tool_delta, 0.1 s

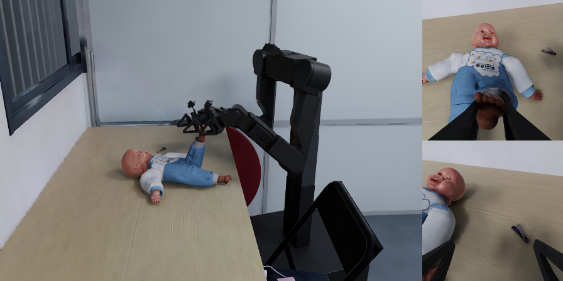R -143 657 1979, -87 37 -33, -35 1 94, 99. L -35 584 1700, -82 55 15, 19 1 98, 27. Camera 794, 0 34 94, 100 0 0

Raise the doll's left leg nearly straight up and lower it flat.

L480501483499503499496
